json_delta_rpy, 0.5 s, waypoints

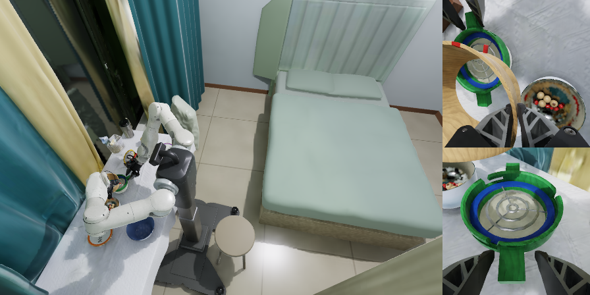R 431 -119 73, 54 49 -68, 67 -74 0, 46. L 453 55 173, 19 -24 -95, -58 75 -31, 3. Camera -374 658 1519, 10 -62 -78, -99 -16 0

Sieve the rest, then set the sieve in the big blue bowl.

{"right": {"position": {"x": 0.0, "y": -0.1, "z": 0.0}, "grip": 0.55}, "left": {"position": {"x": -1.0, "y": -44.3, "z": -17.2}, "rotation": {"roll": -0.5, "pitch": -0.1, "yaw": 0.6}, "grip": 0.00}}
